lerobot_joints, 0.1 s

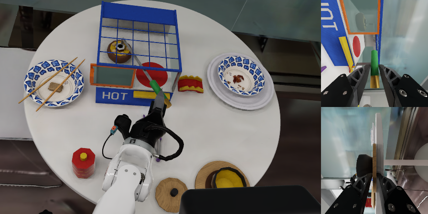R joints -134 -51 59 -81 127 -15 72, 166 -251 4, 99 11 0, 0 0 -100, 7. L joints 104 -92 -66 -103 -83 -3 2, 455 -52 174, 93 -36 1, -1 0 100, 18. Camera 5 141 856, 50 -23 -83, -13 -97 19
{"right_j1.pos": -133.9, "right_j2.pos": -51.3, "right_j3.pos": 59.4, "right_j4.pos": -80.8, "right_j5.pos": 126.7, "right_j6.pos": -14.6, "right_j7.pos": 71.9, "right_grip.pos": 11, "left_j1.pos": 103.5, "left_j2.pos": -91.6, "left_j3.pos": -66.2, "left_j4.pos": -103.2, "left_j5.pos": -83.1, "left_j6.pos": -2.7, "left_j7.pos": 1.6, "left_grip.pos": 26}

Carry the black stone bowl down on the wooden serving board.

{"right_j1.pos": -133.9, "right_j2.pos": -51.3, "right_j3.pos": 59.4, "right_j4.pos": -80.8, "right_j5.pos": 126.7, "right_j6.pos": -14.6, "right_j7.pos": 71.9, "right_grip.pos": 0, "left_j1.pos": 103.1, "left_j2.pos": -92.1, "left_j3.pos": -66.4, "left_j4.pos": -102.9, "left_j5.pos": -82.9, "left_j6.pos": -3.3, "left_j7.pos": 2.1, "left_grip.pos": 0}
